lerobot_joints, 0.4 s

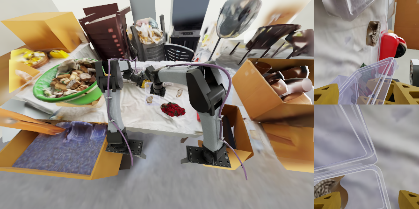R joints 43 122 96 -46 10 52, 368 73 74, 33 7 -94, -16 -98 -13, 49. L joints 9 138 111 -75 64 14, 448 154 108, 6 -90 -42, 2 -42 91, 48. Camera -77 4 569, 57 11 -81, 12 -99 -5
{"right_j1.pos": 42.7, "right_j2.pos": 122.0, "right_j3.pos": 95.5, "right_j4.pos": -46.3, "right_j5.pos": 10.1, "right_j6.pos": 51.8, "right_grip.pos": 53, "left_j1.pos": 9.2, "left_j2.pos": 137.8, "left_j3.pos": 110.7, "left_j4.pos": -75.1, "left_j5.pos": 64.4, "left_j6.pos": 14.1, "left_grip.pos": 51}

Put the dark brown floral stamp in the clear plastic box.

{"right_j1.pos": 36.6, "right_j2.pos": 118.1, "right_j3.pos": 95.4, "right_j4.pos": -51.2, "right_j5.pos": 13.7, "right_j6.pos": 53.1, "right_grip.pos": 54, "left_j1.pos": 9.2, "left_j2.pos": 137.8, "left_j3.pos": 110.7, "left_j4.pos": -75.1, "left_j5.pos": 64.4, "left_j6.pos": 14.1, "left_grip.pos": 52}
